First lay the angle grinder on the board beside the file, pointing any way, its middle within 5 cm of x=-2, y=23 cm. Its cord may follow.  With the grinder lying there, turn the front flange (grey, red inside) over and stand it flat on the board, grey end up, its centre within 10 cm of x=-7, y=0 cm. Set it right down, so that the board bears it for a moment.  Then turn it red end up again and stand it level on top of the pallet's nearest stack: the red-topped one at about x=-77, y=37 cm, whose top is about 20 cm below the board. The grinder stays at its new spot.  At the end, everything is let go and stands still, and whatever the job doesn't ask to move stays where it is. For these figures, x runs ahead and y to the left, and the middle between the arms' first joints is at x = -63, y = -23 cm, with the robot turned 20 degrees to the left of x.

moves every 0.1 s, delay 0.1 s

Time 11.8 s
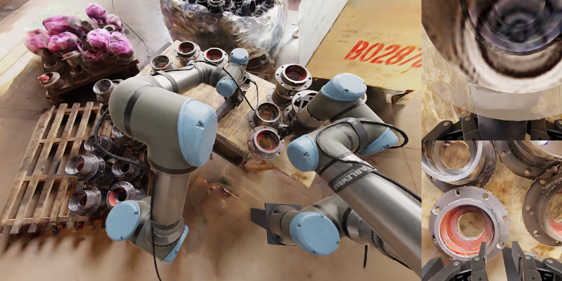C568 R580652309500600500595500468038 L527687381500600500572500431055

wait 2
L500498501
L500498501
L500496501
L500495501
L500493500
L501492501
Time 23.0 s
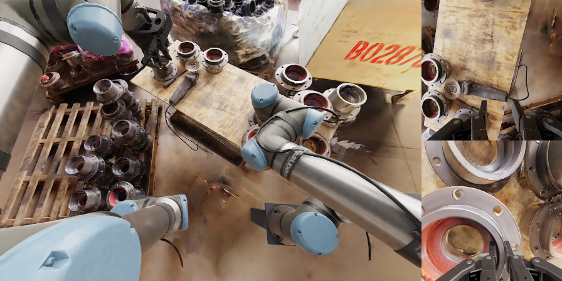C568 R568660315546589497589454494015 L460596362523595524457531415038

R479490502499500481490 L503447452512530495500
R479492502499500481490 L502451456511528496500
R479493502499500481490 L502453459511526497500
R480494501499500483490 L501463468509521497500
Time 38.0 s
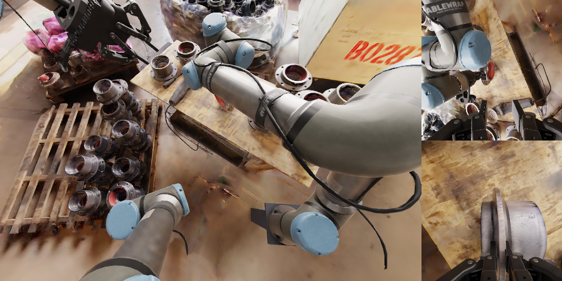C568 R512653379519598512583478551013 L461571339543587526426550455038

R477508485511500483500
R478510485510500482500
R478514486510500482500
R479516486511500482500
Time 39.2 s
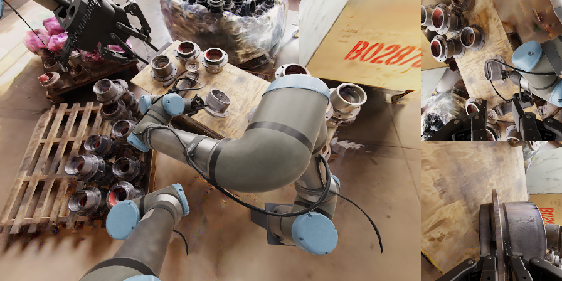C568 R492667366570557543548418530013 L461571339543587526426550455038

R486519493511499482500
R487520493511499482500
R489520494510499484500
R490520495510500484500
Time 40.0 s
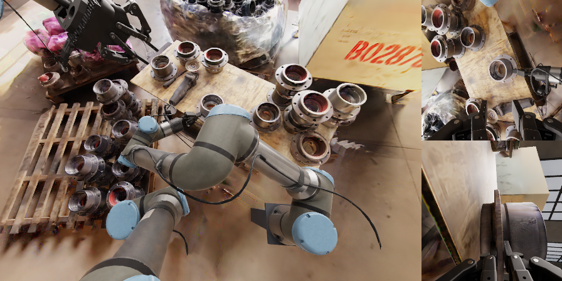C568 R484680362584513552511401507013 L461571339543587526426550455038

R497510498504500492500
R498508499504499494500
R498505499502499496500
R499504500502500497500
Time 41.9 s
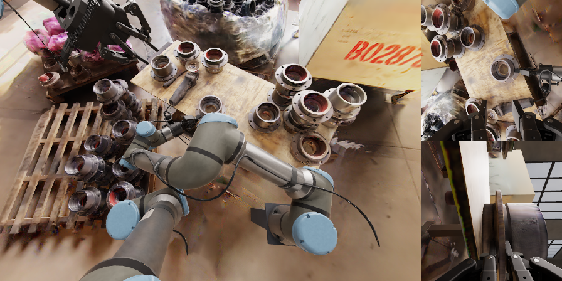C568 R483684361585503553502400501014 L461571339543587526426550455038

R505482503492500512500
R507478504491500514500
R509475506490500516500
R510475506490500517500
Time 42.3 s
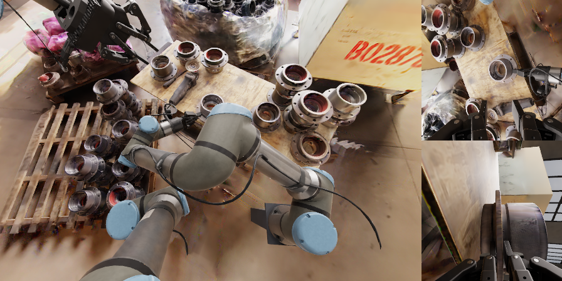C568 R485679362583520552517402511014 L461571339543587526426550455038

R512475508489500517500
R512477508489500517500
R514478509489500517500
R515479509490500518500
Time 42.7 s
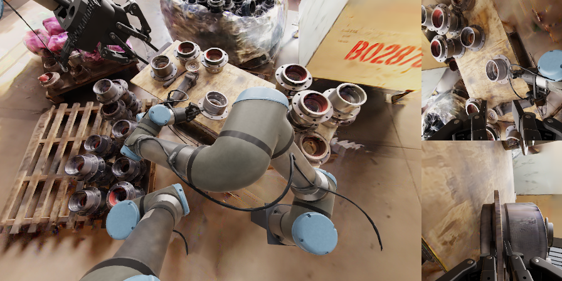C568 R488671364576545547538410524014 L461571339543587526426550455038

R516480510489500517500
R517481510489500517500
R517481511489500517500
R519480511490500518500
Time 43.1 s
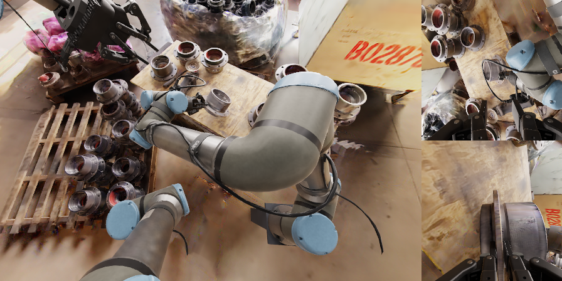C568 R494665368564566539556425535014 L461571339543587526426550455038

R519480513490500518500
R521480513490500517500
R522482514489500517500
R523484514489500517500
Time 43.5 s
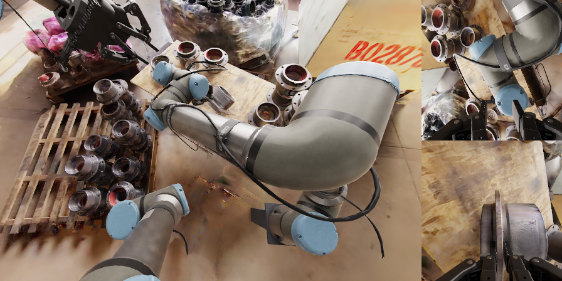C568 R500658372547583529571445544014 L461571339543587526426550455038

R523486514490500518500
R523487515490500517500
R524489515490500517500
R524490515489500517500
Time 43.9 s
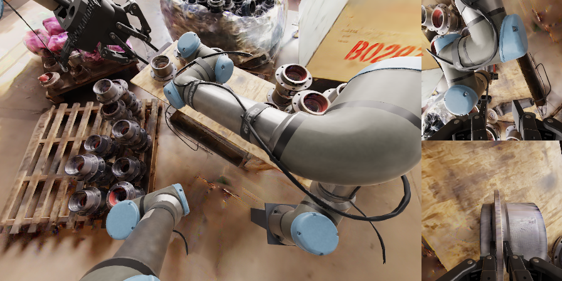C568 R509654377528595517580468550014 L461571339543587526426550455038

R524492515490500518500
R524494516490500518500
R524497516490500518500
R524498516489500517500
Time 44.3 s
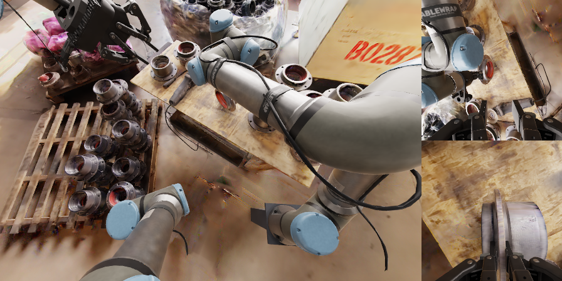C568 R519652383503600502585496553014 L461571339543587526426550455038

R524500515489500517500
R524502515489500517500
R521504514490500517500 L506510506502500497500
R520504513490500515500 L513520511503500494500
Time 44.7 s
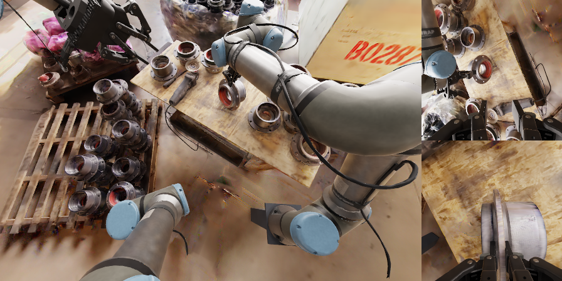C568 R527652388482598488583522551014 L461571340543586526426550456038

R516504510492500512500 L524537520506499489500
R513504508494500510500 L530545525508499487500
R507502505496500507500 L535555529510499485500
R504501503497500505500 L537556530510500484500
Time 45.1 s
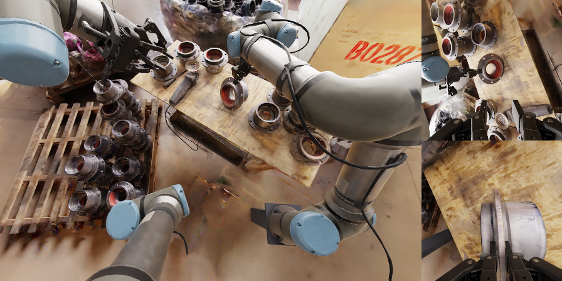C568 R532654391470593481580536549014 L470584347554578533434563459038

R503499502499500502517 L538559531510500483500
R502499501500500501517 L538558532510500483500
R505485504500500500517 L537559531509500484500
R510472507500500500505 L537558531509500484500
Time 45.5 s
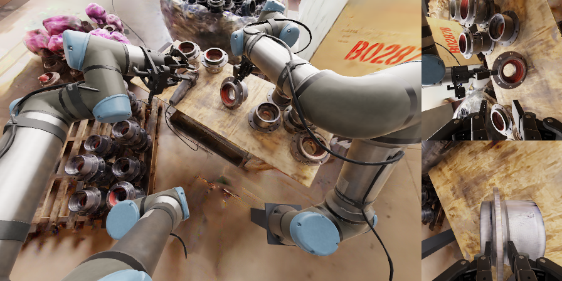C568 R533653392467592479578539548031 L485608360570557543451582470038

R522457506 L538558531508500486500
R532453502 L540557530507500487500
R543451494 L542556529505500492500
R548453489 L542555528503500494500
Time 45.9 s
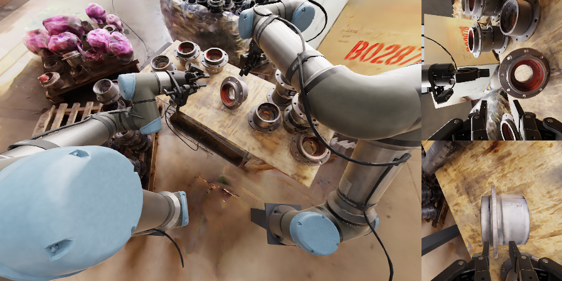C568 R543638393467592479579539548031 L499629371578541548465591478038

R542465488 L541550527
R532472492 L539546526
R516486496 L531535519
R507492498 L523527515
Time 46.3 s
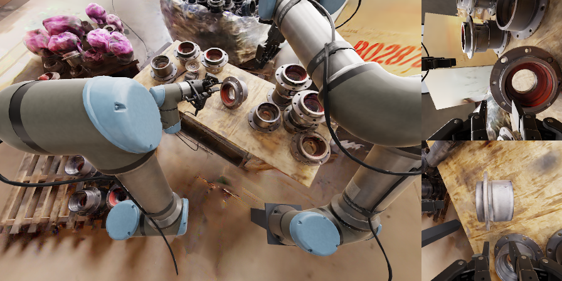C568 R556628390467592479579539548031 L514646380578539548467592479038

R500498500 L511513507
R500498500 L505505504
hold
hold
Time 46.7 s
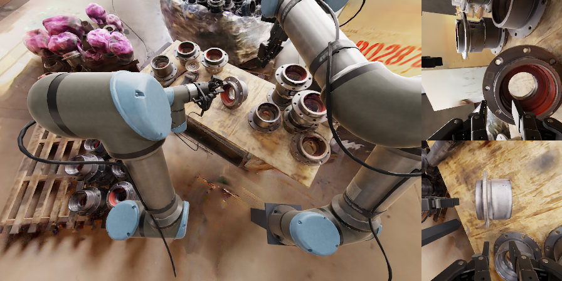C568 R556627389467592479579539548031 L517649382578539548467592479038

hold
hold
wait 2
R506494489 L509504505
R511487478 L519509510500499500500
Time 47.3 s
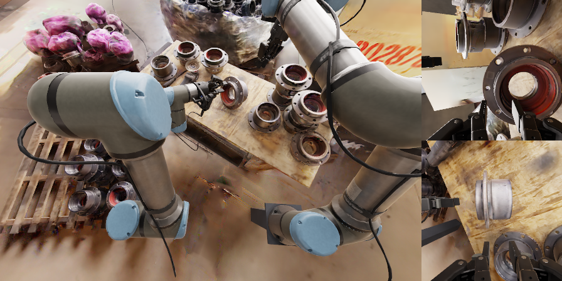C568 R556627389467592479578539548031 L517649382578539548467592479038

R519478461 L526514514
R523473454 L525515514
R527470447 L521513512
R528469446 L518511510
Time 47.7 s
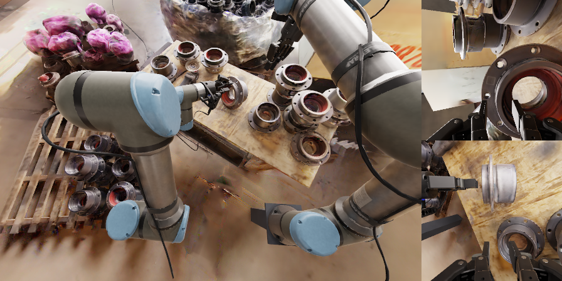C568 R564617374467592479578539548031 L526653387578539549467592479038

R528469444 L514509509
R528468445 L513508509
R526470447 L508506505500499500462
R525471449 L504504502500499500462
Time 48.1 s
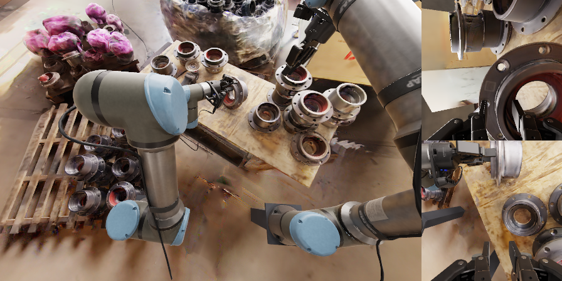C568 R572607356467592479578539548031 L530656390578539549467592479037

R520478460 L500502500500499500464
R515483470 L500502499499500500480
R508493485 L500499499500501500486
R503498493 L500500499500501500486
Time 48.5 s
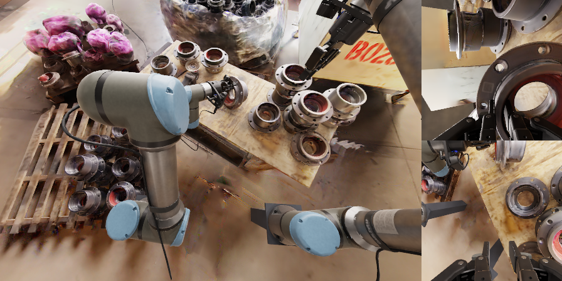C568 R579598341467592480578539548031 L531656390577539550467592478015

R501501500 L501499499500500500486
hold
hold
hold
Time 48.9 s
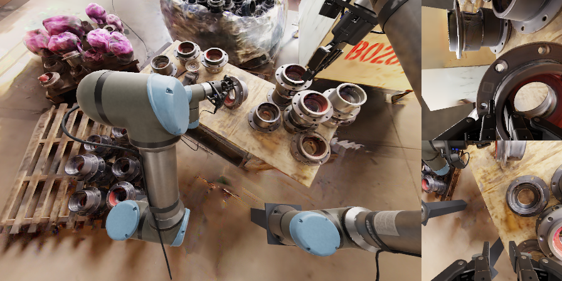C568 R579598341467592479578539548031 L531656390577539550467592478015

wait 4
L502499502499501502490
L505498503498501504490
L506497504498500505490
L506497504498500504490
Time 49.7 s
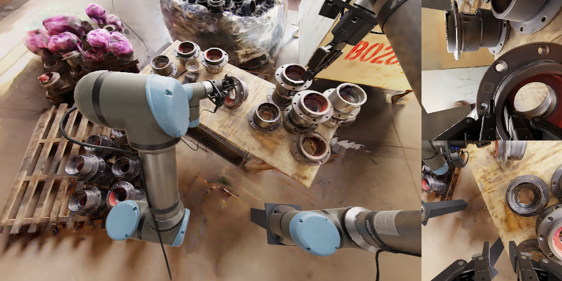C568 R579598341467592479578539548031 L532656391576543548464590477015

L505497504498500504490
L505497504498500504490
L504497503499500504490
L504496503499500503490
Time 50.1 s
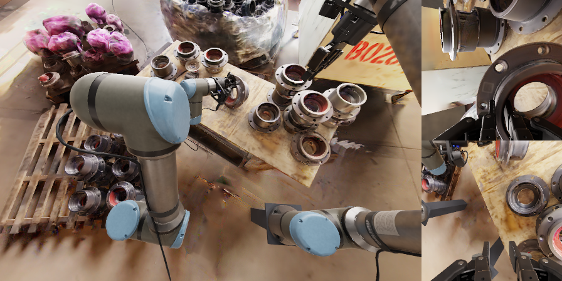C568 R579598341467592479578539548031 L534656392574549547459587474015

L503496503
L503496503499500502490
L503496503
L503496503499500502490
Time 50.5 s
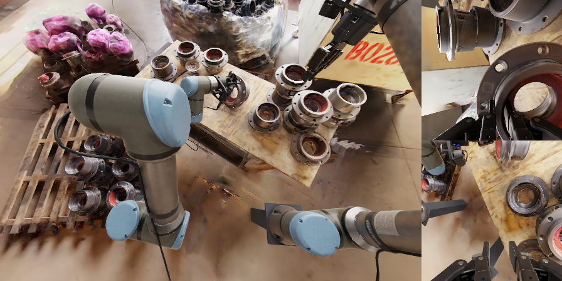C568 R579598341467592479578539548031 L535656392573551546457586472015

L502495503
L502495503499500502490
L502495503
L503495503500500502490
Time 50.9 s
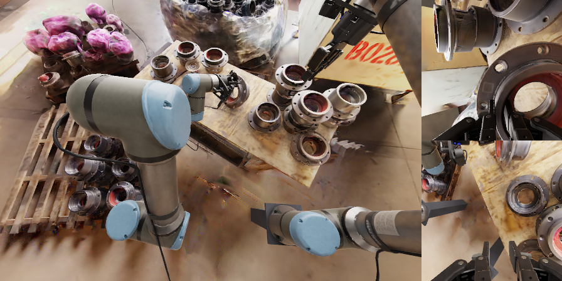C568 R579598341467592479578539548031 L535656393571554545455584470015

L503495503
L503495504500500502490
L503495504
L503495504500500502490
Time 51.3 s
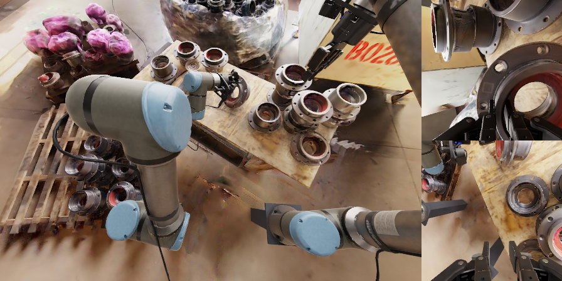C568 R579598341467592479578539548031 L536656393570556544453583469015

L502494503
L502494503500500502490
L501494502
L501494502
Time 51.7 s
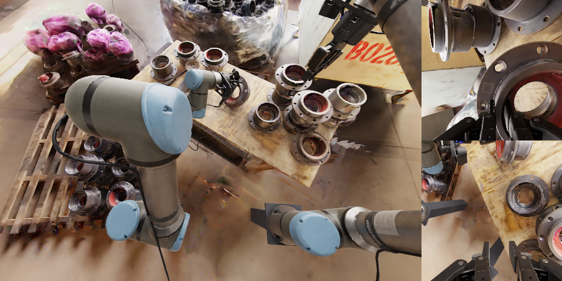C568 R579598341467592479578539548031 L537656394569558544452582468015

L500494502
L500494502
L500494502
L500494502
L500494502
L500494502
L500494502
L500494502
L500494502
L500494502
L500493502
L500492502
L500491502
L500489502
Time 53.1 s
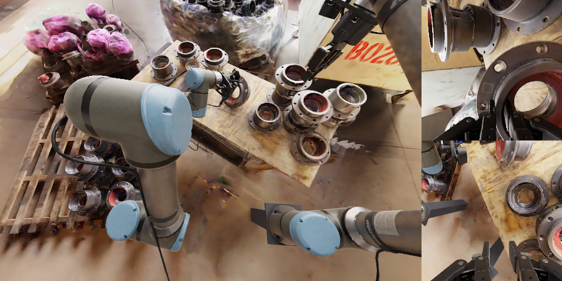C568 R579598341467592479578539548031 L537656394569559543451581468015

L500500500500500500490
L500500500
L501506501
L500510501
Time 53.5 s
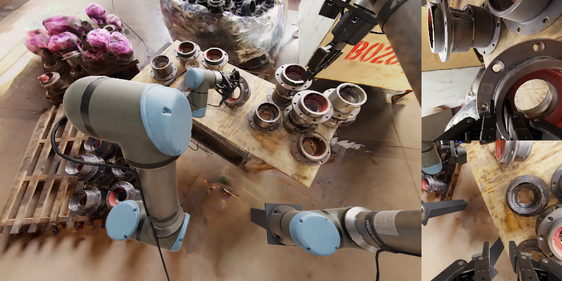C568 R579598341467592479578539548031 L537656393569559543451581468014

L500510501
L498509500500500500490
L497509499
L497508499
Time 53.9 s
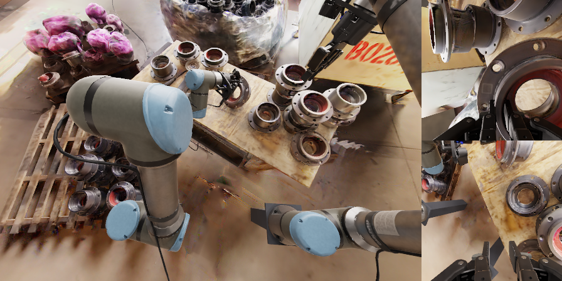C568 R579598341467592479578539548031 L537656394570556544452583470015

L497507499499499501490
L497507499
L497507499
L497506500
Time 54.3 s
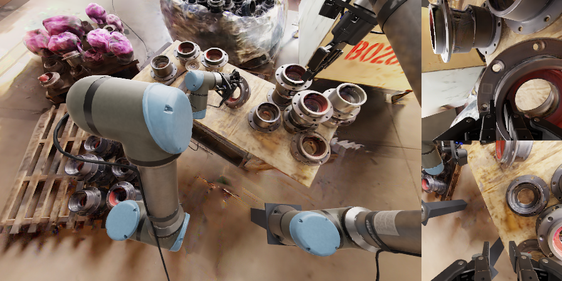C568 R579598341467592479578539548031 L537656393570556545452583470015

L498505500
L498504500
L498503500
L498502500
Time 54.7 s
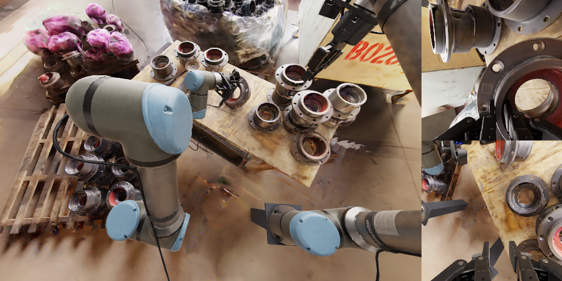C568 R579598341467592479578539548031 L537656393569557544452582470015

L498501500
hold
L499500501
L499499501
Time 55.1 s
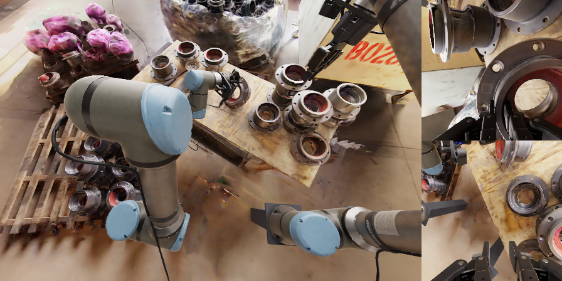C568 R579598341467592479578539548031 L537656393569557544452582469014

L499498501
L499497501
L499496501
L499493501
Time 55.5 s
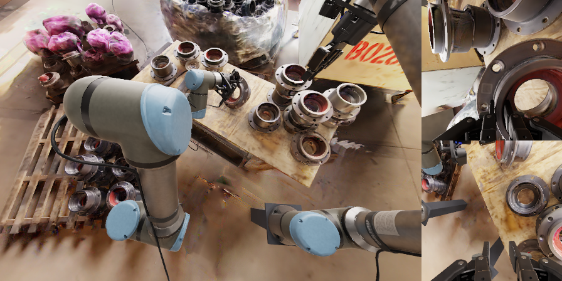C568 R579598341467592479578539548031 L537656393569558544451582469014

L500491502
L500487502
L500484502
L499479502
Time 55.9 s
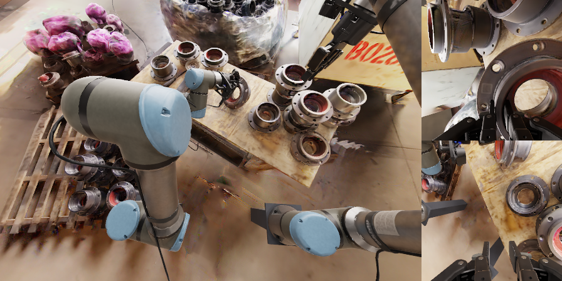C568 R579598341467592479578539548031 L536655393568559543451581467014

L498477502
L494474500
L491472498
L484470495
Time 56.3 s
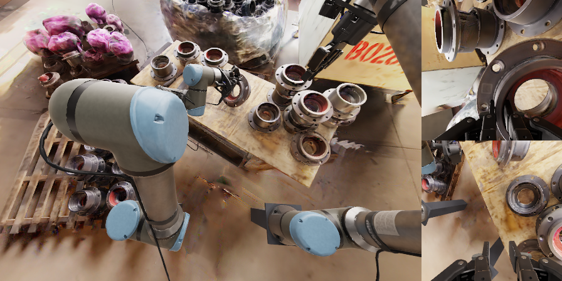C568 R579598341467592479578539548031 L535650392568559543451581468014

L480470492
L471469489
L467469486
L458472484
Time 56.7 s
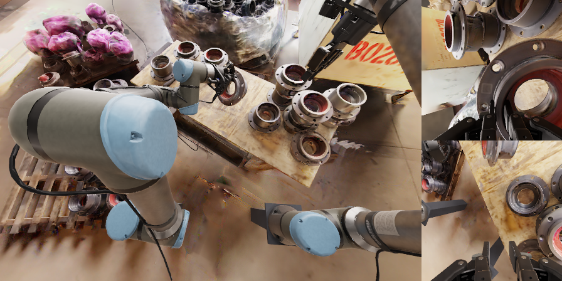C568 R579598341467592479578539548031 L525640388568559543451581468014

L454475482
L448481481
L447484480
L446487481502499499490
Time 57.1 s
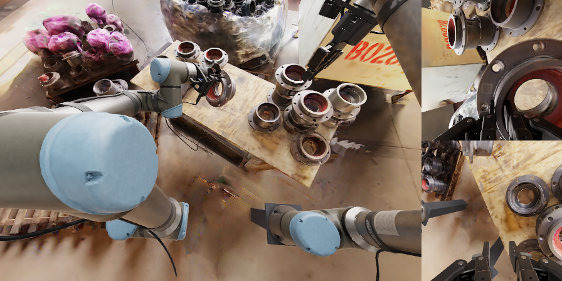C568 R579598341467592479578539548031 L510635381569558543451581468014

L447489481
L448491483502498499490
L449492483
L450493483501497500490
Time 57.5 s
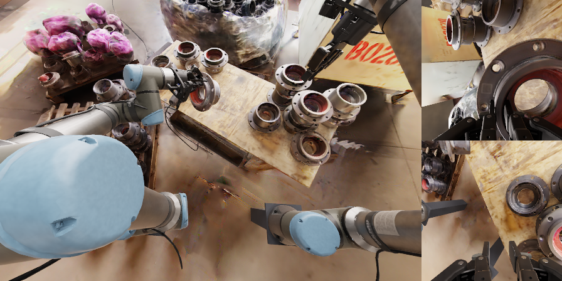C568 R579598341467592479578539548031 L490633374568558545453582467014

L451493483
L454494484501497500490
L456494486502497500490
L459496487502497500490
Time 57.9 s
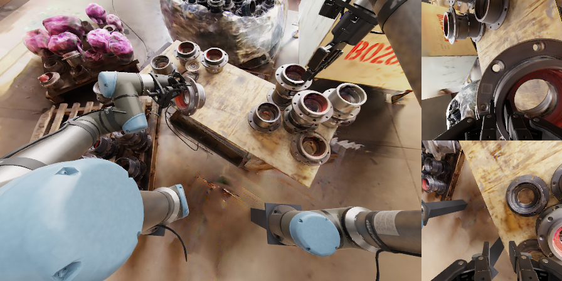C568 R579598341467592479578539548031 L471632367566558548454581465014

L460496487502497500490
L462496488501497499490
L463496488501497499490
L464496489501497500490
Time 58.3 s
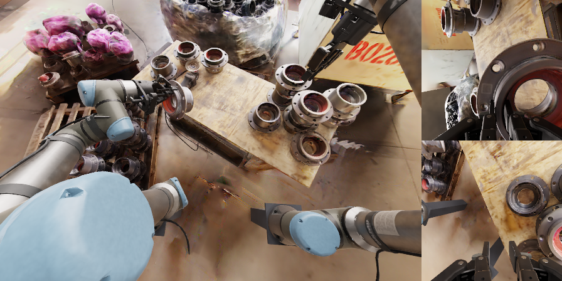C568 R579598341467592479578539548031 L458632363564558550455582463014

L464496489502497500490
L464496489502497500490
L464497489502497500490
L465497489501497500490
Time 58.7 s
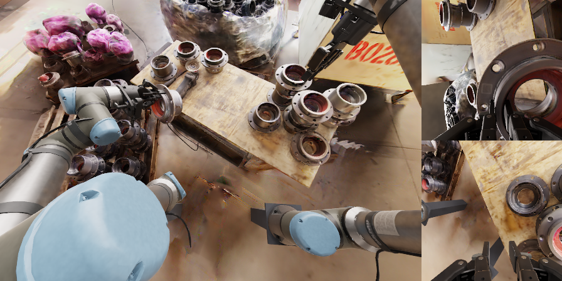C568 R579598341467592479578539548031 L445633358562558553456582462014

L466497490501497500490
L468497491501497500490
L470496493502497500490
L476497494
